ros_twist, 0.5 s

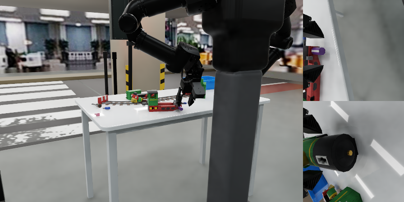R 361 -312 49, 72 -33 -61, 63 68 37, 67. L 185 144 58, 51 -16 -85, 31 95 0, 49. Camera -729 828 344, 86 -46 -23, -47 -88 0

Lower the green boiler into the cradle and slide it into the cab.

right_twist: {linear: {x: 0.013, y: -0.007, z: -0.012}, angular: {x: 0.00, y: 0.00, z: 0.00}}
right_gripper: {position: 0.068}
left_twist: {linear: {x: 0.000, y: 0.000, z: 0.000}, angular: {x: 0.00, y: 0.00, z: 0.00}}
left_gripper: {position: 0.049}
